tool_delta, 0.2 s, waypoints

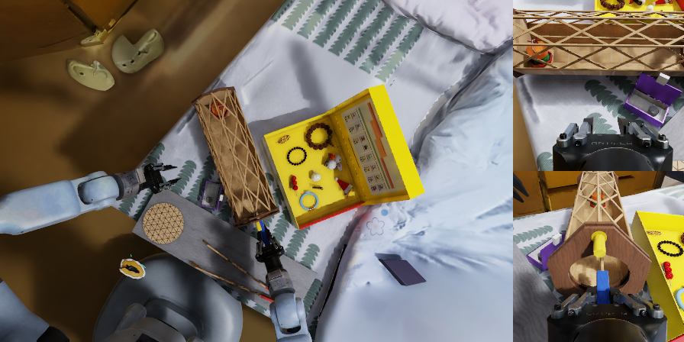R 18 1368 -116, -24 62 75, 94 -4 33, 18. L -259 1337 63, 54 82 20, 34 0 -94, 37. Camera 1460, 0 100 5, 100 0 0

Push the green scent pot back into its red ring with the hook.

R503498499500496499482 L500500500500500500498
